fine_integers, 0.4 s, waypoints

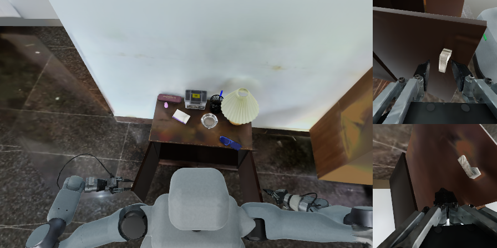R 203 -388 -59, 48 61 -63, -61 75 26, 0. L 228 343 -77, 13 -89 -44, -99 -14 -3, 36. Camera -95 28 1207, 49 1 -87, 1 -100 -1
20268,-38830,-5912,-6482,22470,6498,0,22793,34331,-7660,16500,-14638,10608,3582

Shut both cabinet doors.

20280,-33727,-5647,-6159,22141,6793,0,21183,28517,-7741,16988,-13451,11672,3636
